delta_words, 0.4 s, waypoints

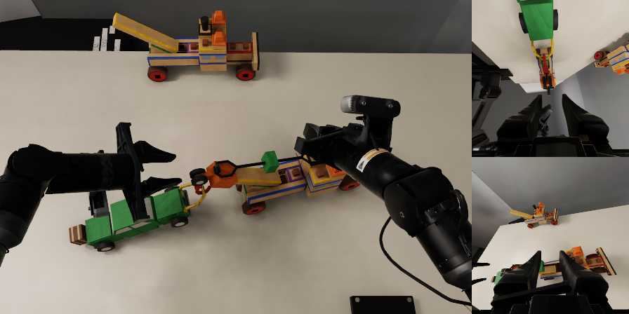R 145 580 324, -35 59 73, 92 38 13, 32. L -106 629 275, 77 57 28, -26 -13 96, 37. Camera 865, 1 90 43, 100 -1 0

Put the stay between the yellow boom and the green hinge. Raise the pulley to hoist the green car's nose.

R right 0 tipaway 0 open 1 L left 19 up 53 near 3 tipaway 13 ccw 2 tipleft 3 open 1
